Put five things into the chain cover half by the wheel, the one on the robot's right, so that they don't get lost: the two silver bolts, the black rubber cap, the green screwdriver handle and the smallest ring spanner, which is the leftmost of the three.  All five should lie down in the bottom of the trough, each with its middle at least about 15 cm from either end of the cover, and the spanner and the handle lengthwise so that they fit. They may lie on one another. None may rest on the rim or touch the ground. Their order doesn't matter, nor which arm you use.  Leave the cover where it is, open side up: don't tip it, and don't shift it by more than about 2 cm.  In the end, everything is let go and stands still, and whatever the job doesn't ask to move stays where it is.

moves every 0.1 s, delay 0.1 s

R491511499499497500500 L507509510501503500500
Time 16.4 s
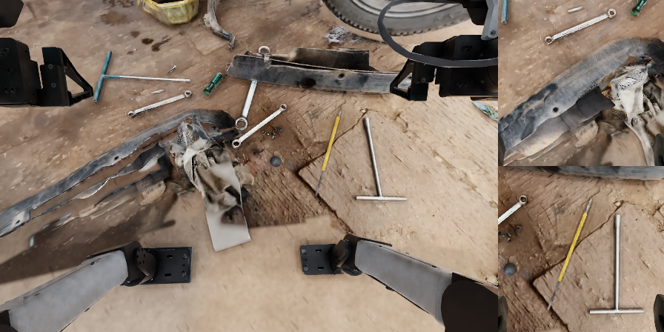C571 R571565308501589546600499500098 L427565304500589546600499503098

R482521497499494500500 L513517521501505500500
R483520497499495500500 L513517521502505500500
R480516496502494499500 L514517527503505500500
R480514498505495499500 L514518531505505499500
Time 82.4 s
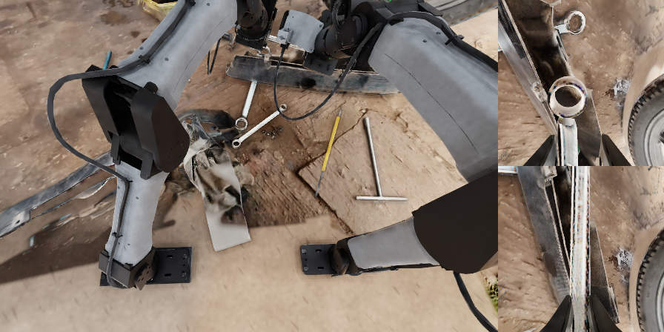C571 R539592358496573568530436571012 L511596375529576558530436570029

R500497500 L499504498
R500497500 L489492493
R500497500 L480481488
R500497500 L479480487
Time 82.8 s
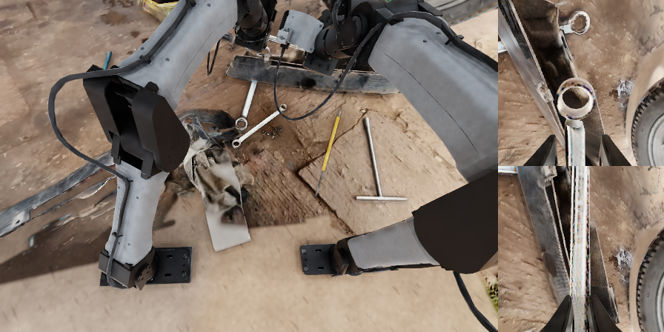C571 R539592358496573568530436571012 L510598374528578556531438572029

R500497500 L471473491505507502500
R501496502 L463471496508513506500
R507498515500495499490 L457478500510518509500
R515500530498491497490 L454486505511521511500
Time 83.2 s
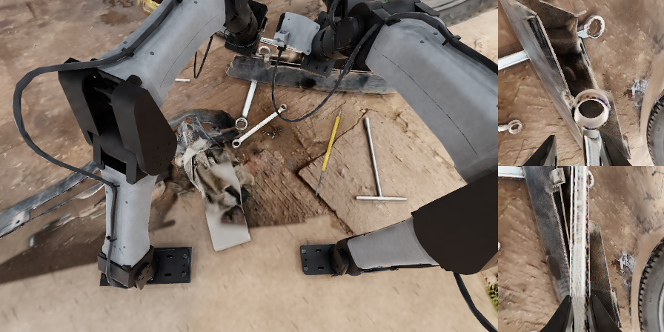C571 R537593357494574567528437572012 L503599371528580552539441570030

R514500530498491498490 L468488504509517508500
R509503530496485497490 L477485506510518507500
R502507526493480497490 L482481506512519506500
R500506529493478498490 L483484505512519506500
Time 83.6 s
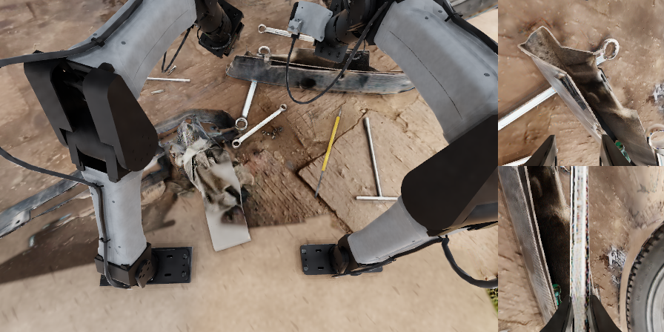C571 R545592369495575566521436574012 L490603373527582550557445561030

R503513529492476498490 L475488506512520507500
R506520526489475497490 L468485509513520508500
R501519518490478498490 L474479509513518506500
R496530509488479499490 L475480509513519507500
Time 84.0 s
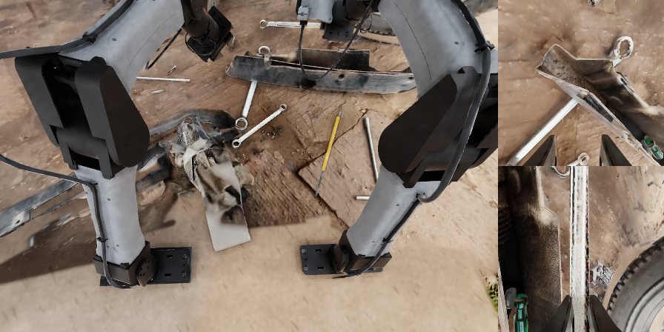C571 R549594382489576564508437577012 L482607374528584547570449550030

R493541500486481499490 L476485508513521508500
R491536498488483501490 L481486506511519506500
R492543496487488502490 L474492508511519508500
R492546494486491503490 L470497509511521509500
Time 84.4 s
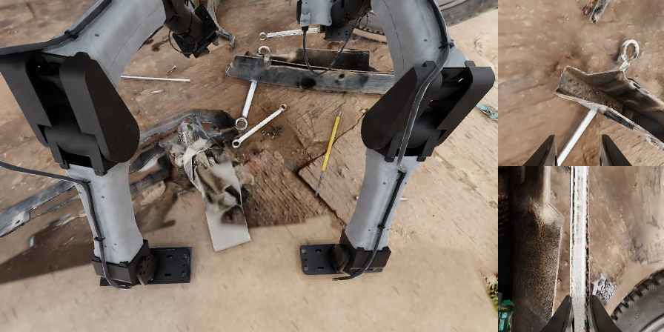C571 R550603387484581556495443582012 L475607376529583548581452534030

R492534494489493504490 L478498507509518507500
R491537495489493504490 L475503508509519508500
R492539495489494505490 L473509509508522510500
R492540496490494505490 L469515510508525512500
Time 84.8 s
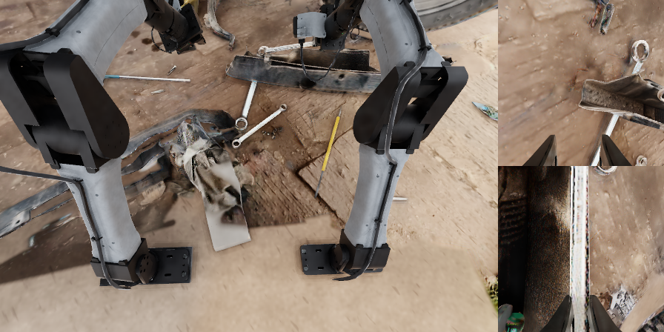C571 R550613388483586549493449586012 L466607378529582549589458517030

R492542494489495505490 L463517512508526513500
R492536493490495505490 L461515510508526513500
R492528494491495505490 L463512509508527513500
R494524495492497504490 L465511507508528514500
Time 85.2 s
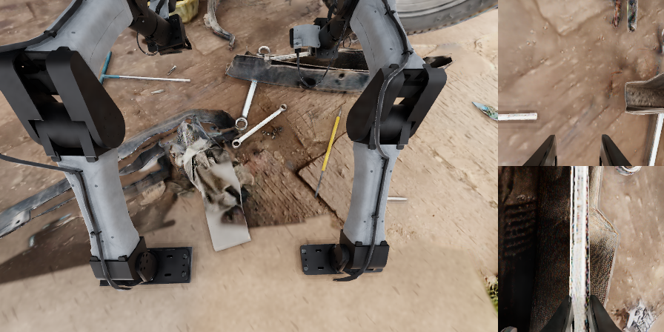C571 R549623389481588544492454589012 L453614382528584547595471495030

R495525494492498504490 L466512507508528514500
R495524492492498504490 L467515505507528514500
R496521490492498504490 L467516505506528513500
R496518491492498503490 L471519504506526512505
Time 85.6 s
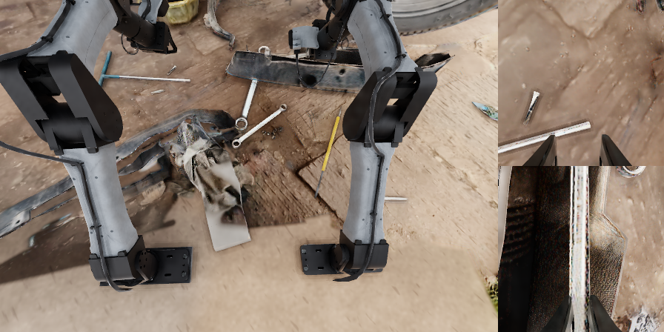C571 R549625390480588543492455589012 L439619386526585546594489467030

R496518490492498503490 L475522502505525512505
R496517490493498503514 L485527499503519507500
R497517489493498503508 L492527501502513503500
R497516489493499503506 L497525502502508500500
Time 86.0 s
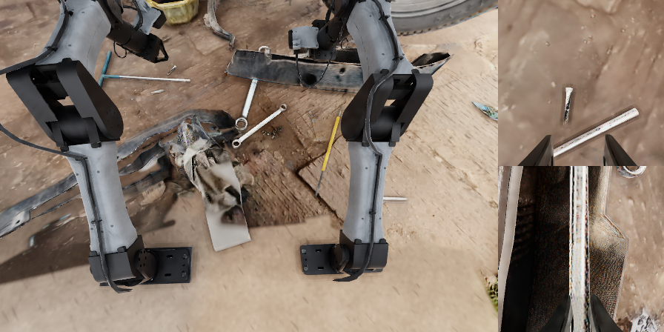C571 R549626390479588542492456589022 L432627387525586544587500450034

R497514491494499502500 L498521504502505498500
R497512492494499502500 L499521504502503497500
R498509493495499501500 L499520504502501497500
R499503496 L499518503502501497500
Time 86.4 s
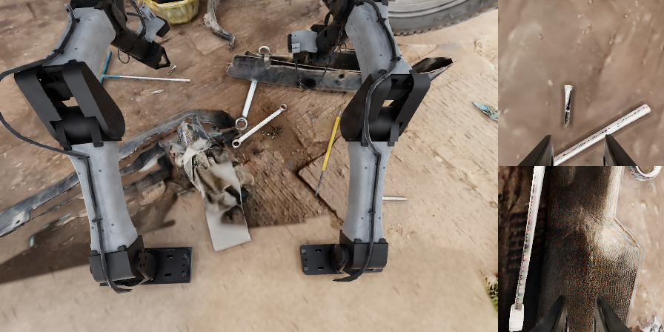C571 R548630389477590538492460591020 L432632387526587543585501447034

R500494499 L499515503502501497500
R500494500 L499512504502501497500
R500494500 L500513503502501497500
R500494500 L500516502501501497500
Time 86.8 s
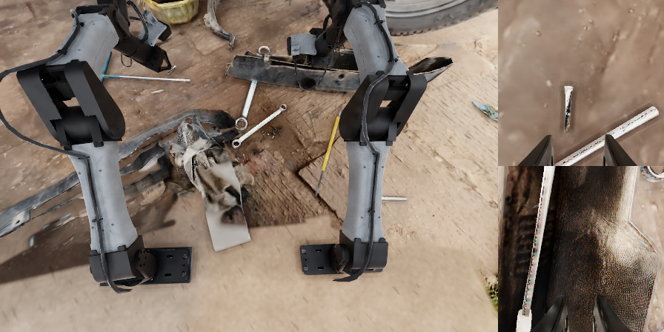C571 R548631388477590536492461592020 L432635388526586543585501447034

R500496501 L500515501501500497500
R500497502 L500511501501500497500
R500497502 L500509501501500497500
R500497502 L500505502501500497500
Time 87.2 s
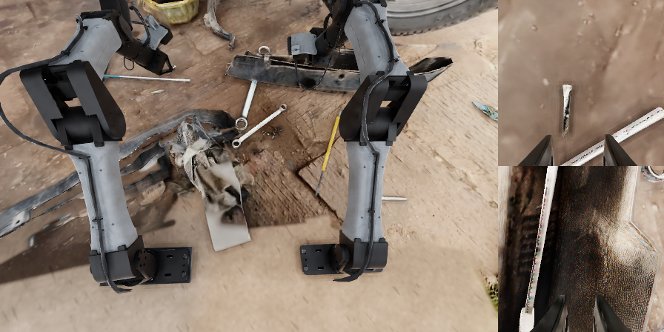C571 R548630388477591536492462592020 L432638388526586543585501447034

R500497502 L500505501501500497500
R500497502 L500505501501500497500
R500497502 L500505500501500497500
R500497502 L500504500
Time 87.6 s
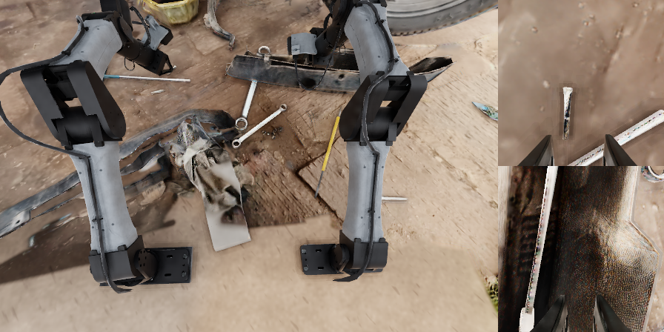C571 R548630388477591536492462592020 L432639388527586544585501447034

R500497501
R500497501 L500498501
R500498501
R500498501
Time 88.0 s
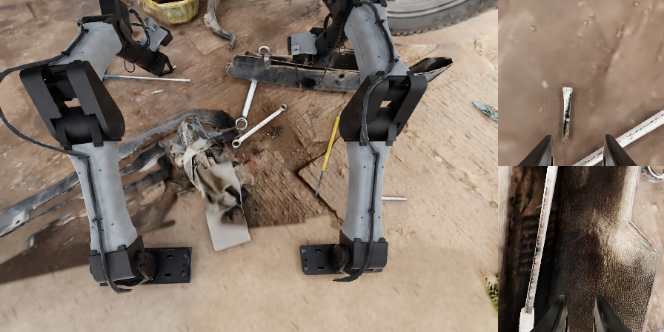C571 R548630388477591536492462592020 L432639388528585544584500447034

R500498501
R500498501
R500498501
R500498501
R500498501
R500498501
R500487499503499500500 L498503502501501499500
R500476497505499499500 L497507505502502498500
R501462494507499499500 L496510506503502498495
R501448494510500499500 L496514508504503498495
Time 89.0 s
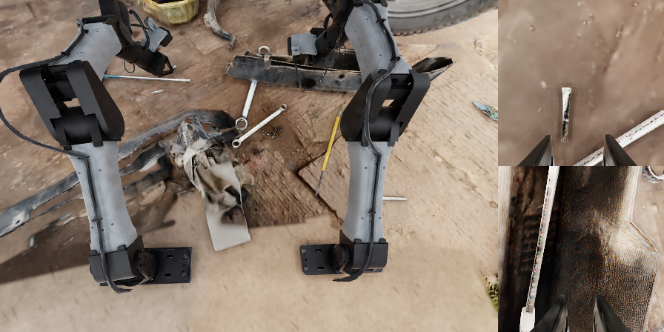C571 R548628386477590536491461592020 L432641388530584544584498446033

R501447496510500499500 L497511508504503499500
R501451496508506502500 L499511508504503499500
R501461494504511505500 L500512507503503500500
R500472490498517509500 L500513506503503500500
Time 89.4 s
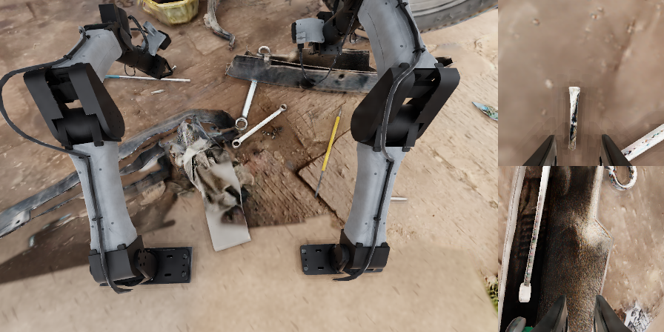C571 R548614385477587543493454589020 L431644390532583546584497446030

R500477489495522512500 L500515505502503501500
R498478486492525513500 L500515503
R497477482490526515500 L500515501500502501500
R496475481490526515500 L500512500
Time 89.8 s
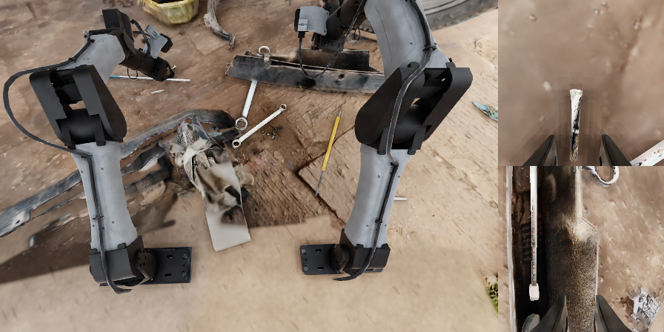C571 R548611383477587544511458590020 L431647390532583547584498446030

R495471482491527516500 L500512499
R493468484493527516500 L500512499
R492467485493527517500 L500512499
R490468485493526517500 L500512499499502501485
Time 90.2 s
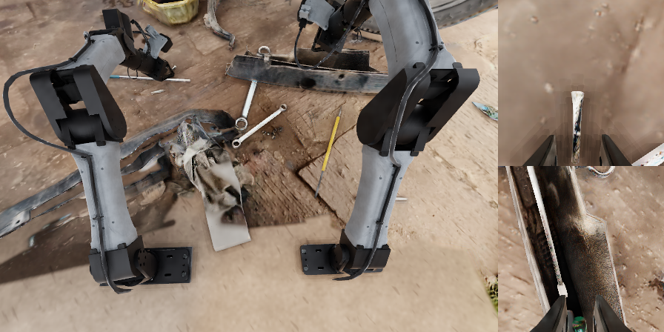C571 R548608380477588541537469588020 L431647390532582547584498446030

R489470484492526517500 L500512499499502501485
R487471484491526517500 L501512498498502500478
R486470483492526517500 L503512496497502500485
R485469483492525518504 L503512494497501500500
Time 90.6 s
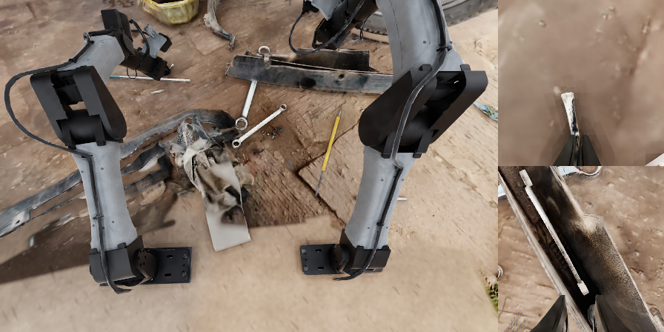C571 R547603377475588540561481577020 L430647392532581549584500445004

R485472482491525518500 L502511492496501500500
R486474482490525518500 L502511492496500500500
R486473483491526517500 L502511493496500500497
R485471483491525517500 L501496494496500500497
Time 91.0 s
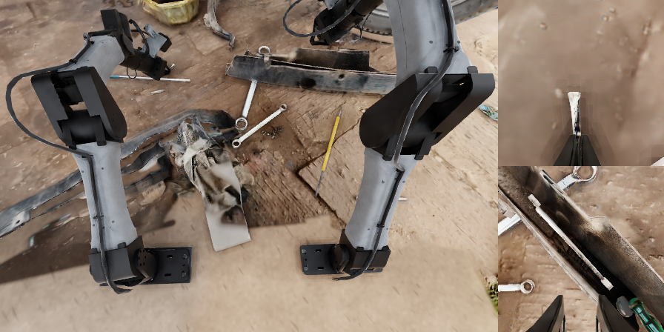C571 R545598374473588539579497562023 L430647392532581549583500445004

R485469483492525517500 L501480494496500500497
R488473486495519514500 L501480495496500500497
R489475486495518513500 L503466495
R490476486494518513500 L504452497
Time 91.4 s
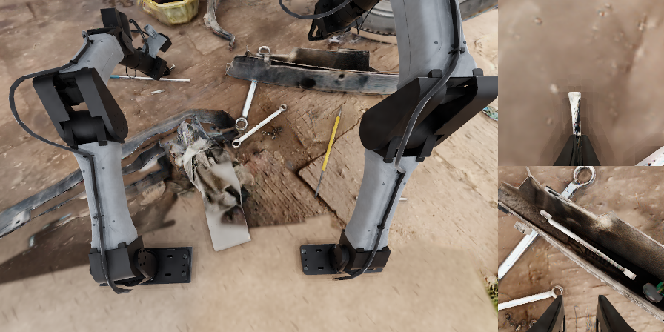C571 R542593372470587540589510544023 L430646391533583546583497444004

R489482487494516512500 L504446500
R488483485492518513505 L508437502508500500497
R487479484492520514505 L513432502512501498497
R487476482491523515500 L520424498516502496497
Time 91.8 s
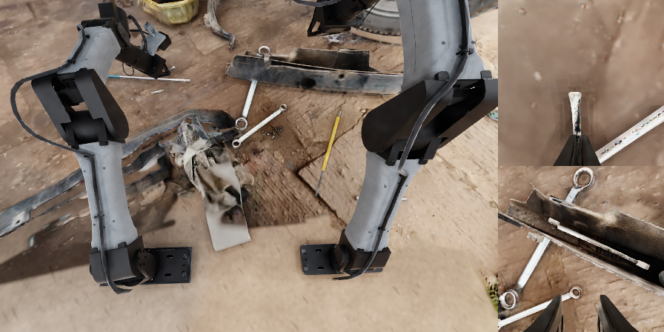C571 R540590370468586540594522526027 L432645385535586538583491445004

R489480485493517512500 L517418508519501497498
R492485488495511509500 L513420518521501497498
R494490491497506506500 L507425528521500498498
R495490492499504504500 L503431525519499498498
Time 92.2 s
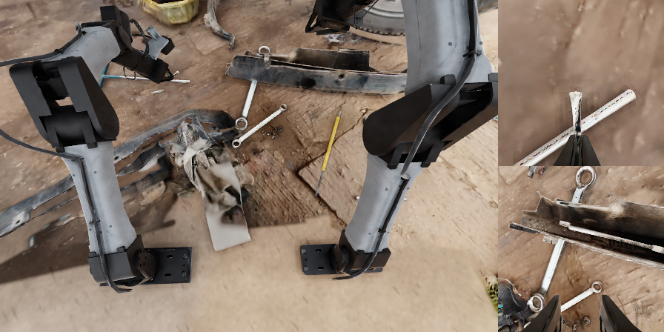C571 R539587368467585540594530513027 L436641381537585537581489443004

R493486490497509507500 L511422517521500496498
R494486490498509506500 L511422517521500496498
R494487493499506505500 L509425517520500497498
R495492495499503503500 L506432521519500499498
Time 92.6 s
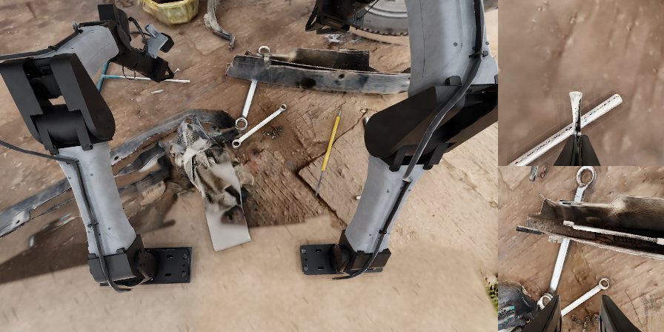C571 R538585366466585541594534507027 L437637380540582540581489443004

R496496497499502503500 L504443517515500499498
R495494495497507505500 L514440507516501497498
R493490493496511508500 L523429501519502494498
R494491494497509507500 L521432502518502495498
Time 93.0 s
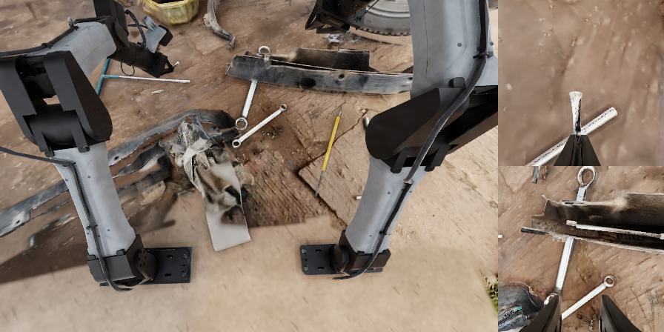C571 R537584365466585541593538500027 L440632380542579544581490442004

R494489493497509507500 L521430507520502495498
R496492495498507505500 L524435506520502494498
R496495496498505503500 L531441497519502492498
R497497497 L536439495520503492498
